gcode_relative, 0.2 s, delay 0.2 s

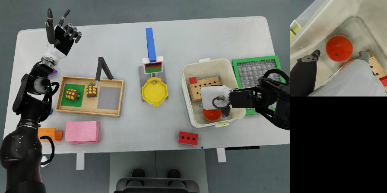R 381 -230 17, 2 -21 -98, 48 86 -17, 77, tips 50 75 228, 59 173 219, 11 109 168, -6 123 161, -22 138 155. L 639 285 235, 62 -51 60, 63 -14 -77, 94, tips -70 60 227, -75 178 213, -16 105 170, 1 120 164, 17 134 159. Camera 160 -10 869, 29 5 -96, 1 -100 -5

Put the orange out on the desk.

T1 G91 G1 X-0.4 Y-0.3 Z-3.0 A0.0 B0.0 C0.0 S79.5
